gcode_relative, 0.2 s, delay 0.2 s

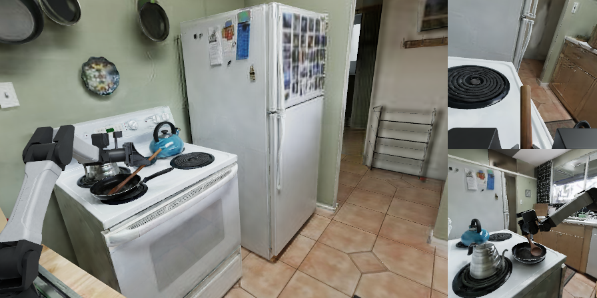R 565 234 109, 88 -46 -14, -42 -88 23, 13. Camera -77 -600 496, 78 52 -33, 53 -84 -7

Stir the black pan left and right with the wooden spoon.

G91 G1 X0.7 Y2.7 Z-11.9 A2.5 B2.7 C-0.8 S0.0
